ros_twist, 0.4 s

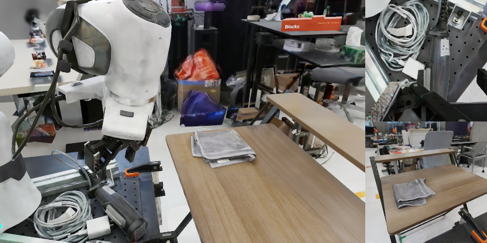R 256 -26 150, -24 28 -93, 75 66 0, 72. Camera 328 -527 497, 13 89 -44, 99 -14 0

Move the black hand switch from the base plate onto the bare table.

twist: {linear: {x: -0.004, y: 0.004, z: -0.017}, angular: {x: 0.00, y: 0.01, z: 0.00}}
gripper: {position: 0.072}
